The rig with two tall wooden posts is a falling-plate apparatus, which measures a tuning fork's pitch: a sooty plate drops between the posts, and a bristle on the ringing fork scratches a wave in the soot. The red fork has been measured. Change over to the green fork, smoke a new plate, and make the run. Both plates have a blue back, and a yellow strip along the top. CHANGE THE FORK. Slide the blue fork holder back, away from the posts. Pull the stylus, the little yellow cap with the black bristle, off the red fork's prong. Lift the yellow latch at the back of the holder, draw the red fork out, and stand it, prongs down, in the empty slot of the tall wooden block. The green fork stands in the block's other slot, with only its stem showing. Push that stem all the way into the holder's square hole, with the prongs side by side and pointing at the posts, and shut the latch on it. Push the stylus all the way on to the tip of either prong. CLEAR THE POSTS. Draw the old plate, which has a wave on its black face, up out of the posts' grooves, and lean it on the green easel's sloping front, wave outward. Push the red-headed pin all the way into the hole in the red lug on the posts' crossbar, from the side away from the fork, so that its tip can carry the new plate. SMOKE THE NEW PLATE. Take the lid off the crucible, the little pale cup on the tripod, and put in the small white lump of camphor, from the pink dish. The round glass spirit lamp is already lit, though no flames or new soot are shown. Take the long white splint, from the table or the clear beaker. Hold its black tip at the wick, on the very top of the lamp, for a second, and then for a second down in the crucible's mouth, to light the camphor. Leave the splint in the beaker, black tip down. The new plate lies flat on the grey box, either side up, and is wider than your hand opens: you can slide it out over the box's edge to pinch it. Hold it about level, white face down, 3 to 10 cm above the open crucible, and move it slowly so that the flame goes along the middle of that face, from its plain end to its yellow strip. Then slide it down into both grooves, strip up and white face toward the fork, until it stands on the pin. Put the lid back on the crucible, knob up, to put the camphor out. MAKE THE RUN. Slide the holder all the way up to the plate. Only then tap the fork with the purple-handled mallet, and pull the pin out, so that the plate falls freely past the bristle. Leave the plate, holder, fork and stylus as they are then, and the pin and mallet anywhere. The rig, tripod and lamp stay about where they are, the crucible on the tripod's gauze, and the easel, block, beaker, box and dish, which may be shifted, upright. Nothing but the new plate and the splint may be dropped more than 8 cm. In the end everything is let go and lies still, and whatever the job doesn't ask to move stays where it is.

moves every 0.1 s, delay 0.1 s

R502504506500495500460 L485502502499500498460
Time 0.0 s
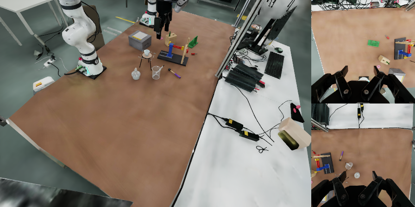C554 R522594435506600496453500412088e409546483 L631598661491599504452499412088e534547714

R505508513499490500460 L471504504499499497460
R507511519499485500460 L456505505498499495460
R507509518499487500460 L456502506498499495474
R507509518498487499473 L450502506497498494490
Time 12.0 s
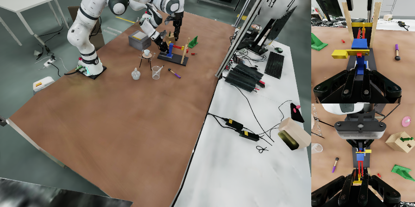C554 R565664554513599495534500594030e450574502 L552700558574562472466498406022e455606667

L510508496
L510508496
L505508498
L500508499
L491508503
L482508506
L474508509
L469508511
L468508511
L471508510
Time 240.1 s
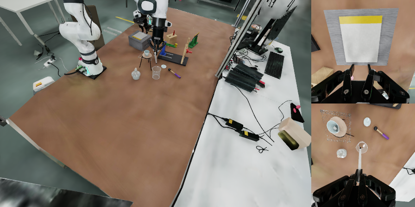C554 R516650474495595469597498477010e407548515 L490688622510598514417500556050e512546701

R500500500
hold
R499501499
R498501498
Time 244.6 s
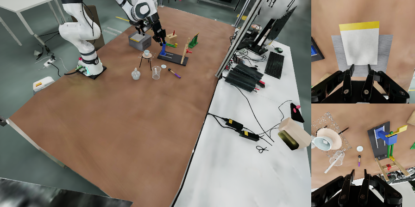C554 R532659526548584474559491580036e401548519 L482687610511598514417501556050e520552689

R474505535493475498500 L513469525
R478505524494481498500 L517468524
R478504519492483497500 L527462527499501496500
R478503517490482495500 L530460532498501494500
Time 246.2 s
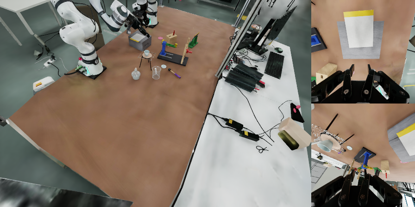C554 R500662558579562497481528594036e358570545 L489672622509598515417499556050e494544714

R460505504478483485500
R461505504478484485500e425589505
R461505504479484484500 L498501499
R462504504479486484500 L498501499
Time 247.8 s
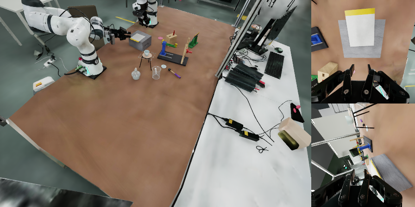C554 R457672577598510516487597521036e308613514 L489672622510598515417500556050e493544715

R461527511479495489500 L498500498
R470520507484496493500 L499500498
R479518506490498496500 L500499498
R487516504494500498500 L500499498
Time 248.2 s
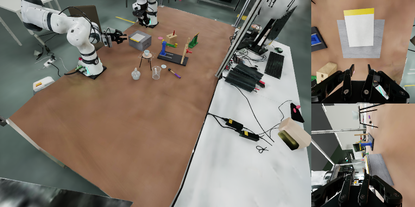C554 R447680581598502521497600503036e308610512 L489672622509598515417499556050e493544715

R491516503496501499500 L501499498
R493516503498502500500e506490515
R494513503498502500500e506490514
R494510502
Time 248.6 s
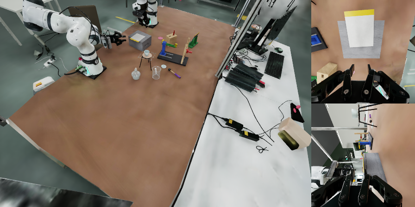C554 R446686583598502521498600500036e309610515 L489672622509598515417499556050e493544714

R494508501
R493507501499501500500
R493506500
R493505501
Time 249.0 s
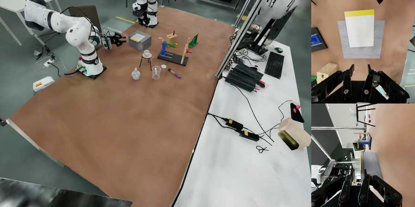C554 R445689584598502520498600499036e310611517 L489672622509598515417499556050e493544714

R494502500
R495499499
R496498498
R496497498
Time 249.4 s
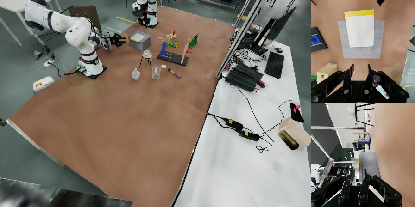C554 R444690585598502520498600499036e310611518 L489672622509598515417499556050e493544714

R496497498
R496497498
R496497498
R496498497
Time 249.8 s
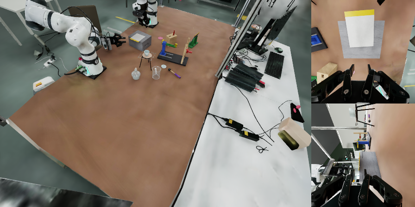C554 R444689585598501520499600499036e310611518 L489672622509598515417499556050e493544714

R497499497
R497500497
R498500497
R499499497
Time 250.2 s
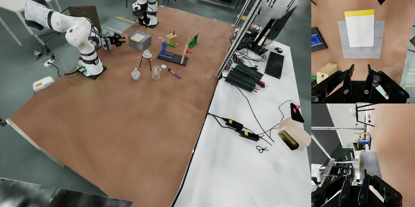C554 R443689585598502520499600499036e310610518 L489672622509598515417499556050e493544714

R500499497
R501499497
R501499498
hold
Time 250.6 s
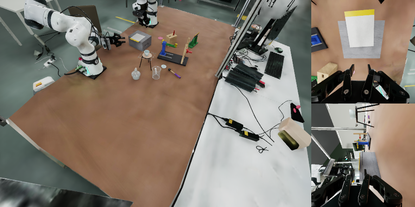C554 R443689584598502519498600499036e310609518 L489672622509598515417499556050e493544714

hold
hold
hold
R506498504501498499500 L513497494497496499460
R512497506501496498500 L527494488494491498460
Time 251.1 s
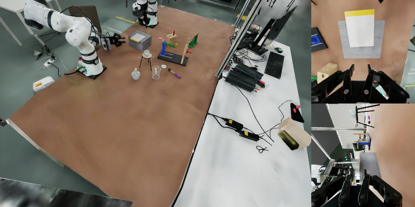C554 R444689584598502519498600499036e310609518 L489672621509599514417500556049e494544714

R518495508501494498500 L539492484491488497460
R518495510501494498500 L536493488493490497467
R524494512502494497500 L538491489492490496482
R527495514502495497500 L540490489491489496491
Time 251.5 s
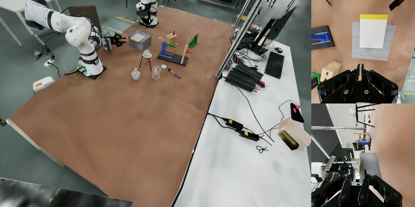C554 R446689583598502521498600498036e310612518 L499671616507599509411502546000e495544714

R530496516502495497500 L544488487490487495500
R527498514501496498500 L538488492492490495500
R526499514501496498500e505532518 L539487492492489495500
R524500515501497498500e507527520 L541486491491488494500
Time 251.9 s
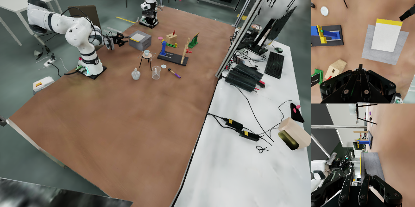C554 R452687585597500523500600499036e310618520 L510669610506600501406506534000e497544713

R524502515501497499500 L546484489490487494500
R521503515 L538486493492490494500
R518503514e508517519 L540486493492489495500
R515502513e507514517 L541486492491488495500
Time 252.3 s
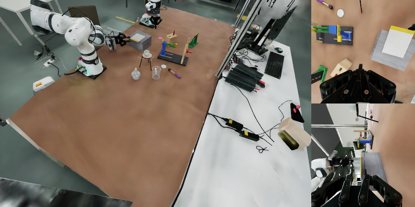C554 R456687586597501523500600499036e311620524 L521666605507600493403509523000e498544713

R514502512 L546484489490487496500
R512501511 L537487493492490496500
R510501510 L537487493492489497500
R509501510e506505512 L537487490492488497500
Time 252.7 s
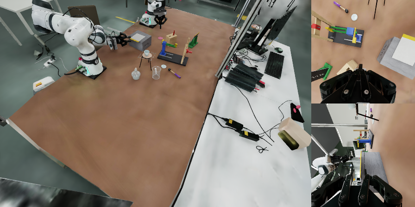C554 R457687586597501523499600499036e312620526 L531664601509599487401511512000e499544712

R508501510e506504513 L541486487491487498500
R508501509 L534489490493490499500
R508501508 L534489487492490500500
R506501506 L535489483491489501500
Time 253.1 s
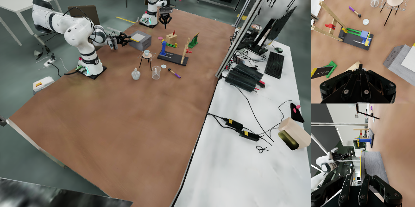C554 R458687588597500525500600499036e313620527 L543661599513597480401513499000e501544712

R505501505 L539488479490488502500
R502500503e503497506 L531490482492491502500
R501499502e502496504 L532490481492491503500
L534489479491490504500
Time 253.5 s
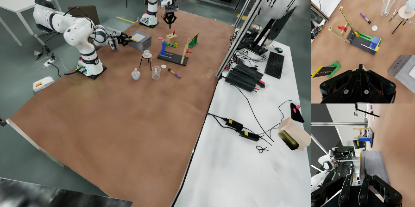C554 R460687589597500525500600500036e314620529 L553659594514595473401511487000e506544710

R498500499 L537488477491489504500
R498501498 L532489481492491503500
R498501498 L528490482493492503500
R498501498 L523491483494494503500
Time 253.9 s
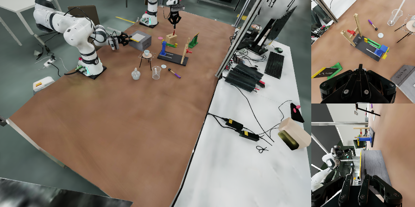C554 R460687589597499525501600500036e314620530 L564657590514593467403506476000e513544708

R498501498 L521490484494494503500
R498501498 L518490486495495502500
R498500499e502490503 L516491488495496501500
R498500499e502490503 L513492489496497501500
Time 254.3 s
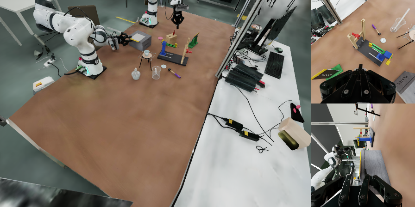C554 R459687589597499526501600500036e314619530 L570656587514592463405502470000e518545707

L511492491497497501500
R500501498 L511492491497497501500
R502501497 L511492491497497500500
R503500497 L511492491497498500500
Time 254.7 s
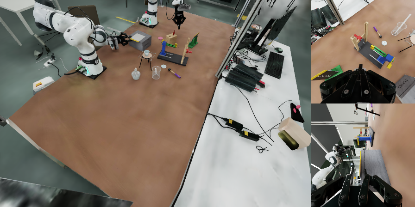C554 R459688589597500526500600500036e314618530 L572655585514591461406501467000e521545707

R502500498 L508492493
L506493494
L504493495
L502493495
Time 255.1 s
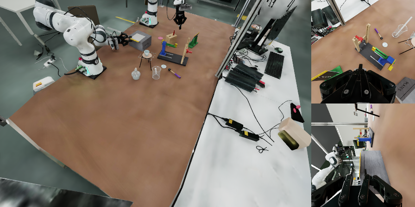C554 R459688589597500525500600500036e315617531 L574655585514591461406500466000e522546707

L502493496
L502493496
L501494496
L501496498
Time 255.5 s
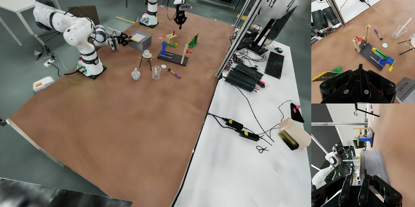C554 R459688589597500525500600500036e315617531 L574654584514590460406500466000e522546707

hold
hold
hold
hold
R499499500500500500464
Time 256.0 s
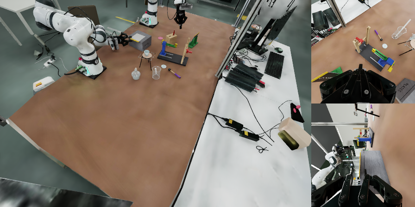C554 R459688589597500525500600500036e315617531 L574653583514590459406500466000e522546707

R499499500500500500464
R499499500500500500464
R499499500500500500480
R500499500500500500495
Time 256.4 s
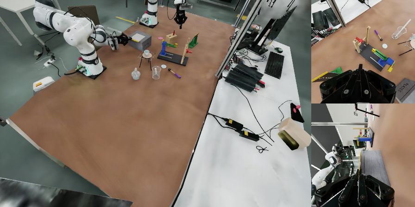C554 R459688589597500525500600500003e315617531 L574653583514590459406500466000e522546707

hold
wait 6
R499491497
R498483495
R497465496
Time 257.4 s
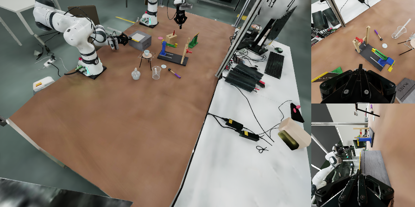C554 R459685588597499525501600501003e314615529 L574653583514590460406500466000e522546707

R496451497
R496442497
R497440496
R499451493504503504497
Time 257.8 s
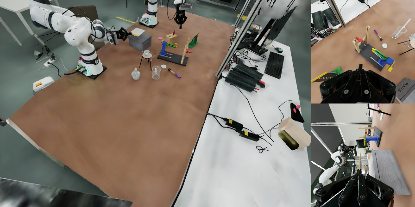C554 R459667589597497525503600502003e313608523 L574653583514590460406500466000e522546707

R502461492508504505497e506458486
R505476492515506505497e508467495
R508484493519507505497
R510488493524509504497
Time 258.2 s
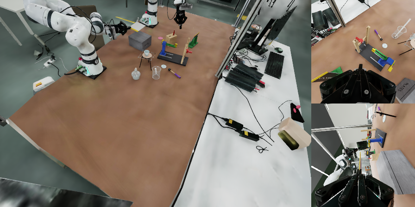C554 R460659586598499520499599511003e314599520 L574653583514590460406500466000e522546707

R511490493527510504497
R513490494528510503497
R514490494529510503497
R515490495529510502497
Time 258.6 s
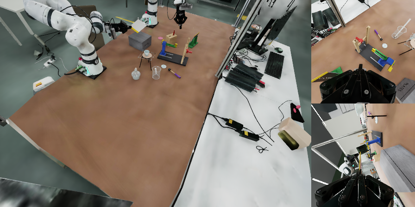C554 R463656582599499511498593536003e315596521 L574653583514590460406500466000e522546707

R515490496529510501497e512491517
R515491498529510500497e512491518
R515492499530511500497
R514493501530511499497
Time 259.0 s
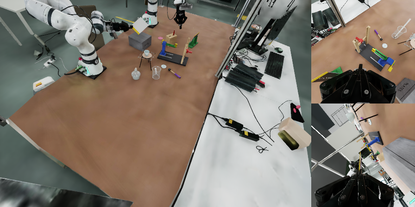C554 R466653578600497500502580559003e317594523 L574653583514590460406500466000e522546707

R514493501530510499497
R514493502529510498497
R514493501529510497497
R514493501529510496497
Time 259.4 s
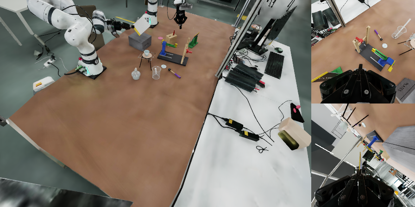C554 R470651574599498487511559580003e319593527 L574653583514590460406500466000e522546707

R515494502529509495497
R515495502529509494497
R515495502528509493497
R515494502528509491497
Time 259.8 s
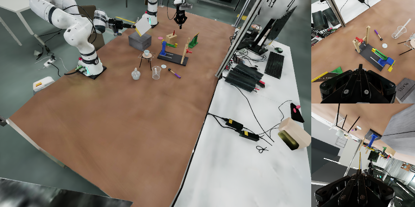C554 R473650571598500478520538590003e321593531 L574653583514590460406500466000e522546707

R515494503528509490497
R515495504527509489497e510515525
R515494504527509488497e510518525
R516495504526509487497
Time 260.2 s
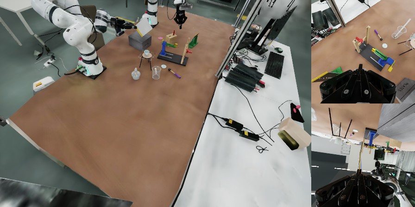C554 R476650568595501468532512594003e324593535 L574653583514590460406500466000e522546707

R516495504526509486497
R517495504525509485497
R517494504525509483497
R518493505524509482497
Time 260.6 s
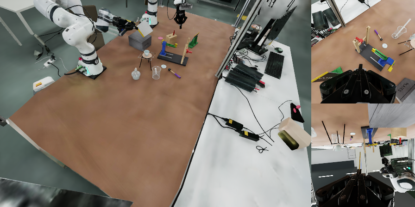C554 R479650565590503456544481588003e327595540 L574653583514590460406500466000e522546707

R518493505523508481497
R519493505522508480497
R519493504522509479497
R519494504521509479497
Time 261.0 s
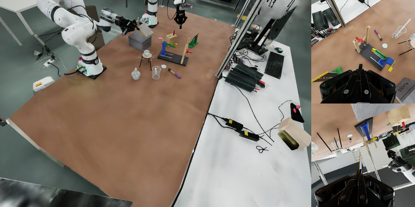C554 R482650562585504448549459577003e330598545 L574653583514590460406500466000e522546707

R519495505521509479497
R519497505520509478497
R519498504520509478497
R520500503519508477497e517539526
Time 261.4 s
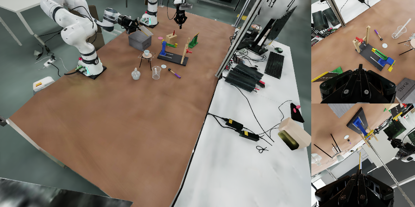C554 R485649560578504438548434557003e333604551 L574653584514590460406500466000e522546707

R520501503519508476497
R520503502518509476497
R520504502518509476497
R521505503517509476497
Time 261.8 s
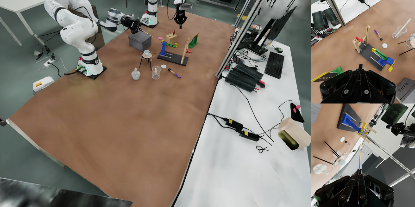C554 R488650557572504431541418539003e337608555 L574653584514590460406500466000e522546707

R521506503516509475497
R521508502515509475497e527537523
R521510502514509474497e529534523
R521514501514509474497
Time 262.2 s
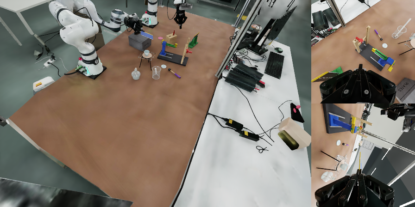C554 R492653555564503423524404517003e344613561 L574653584514590460406500466000e522546707

R521516500515509475497
R519515498512508477497
R517512497508506480497e525523514
R514509498505504484497e520516511
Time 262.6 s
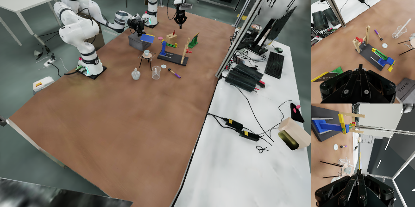C554 R494656552557503418509400502003e349616564 L574653584514590460406500466000e522546707

R511507498502502489497
R508503499500500493497
R507501498499499494497
R506500497499499495497e505500502
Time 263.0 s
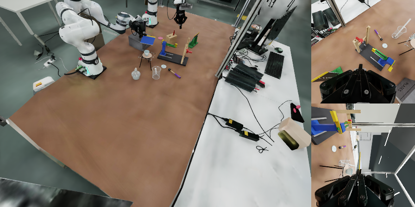C554 R495657550555503417504400499003e352617566 L574653584514590460406500466000e522546707

R505500494498499495497e504498502
R505501495498499496497
R505503497499499497497
R505503500500499497497
